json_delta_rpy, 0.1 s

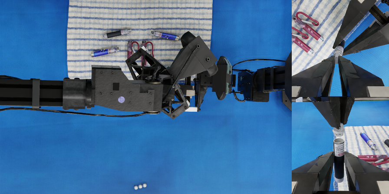R 20 -53 68, 6 100 -2, 100 -6 0, 11. L 20 -51 119, 20 -9 -97, -78 -62 -10, 3. Camera -20 -14 860, 0 -1 -100, -2 -100 1

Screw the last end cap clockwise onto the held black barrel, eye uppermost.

{"right": {"grip": 0.00}, "left": {"position": {"x": 0.0, "y": 0.4, "z": -2.7}, "rotation": {"roll": 0.3, "pitch": 0.0, "yaw": 0.0}, "grip": 0.00}}
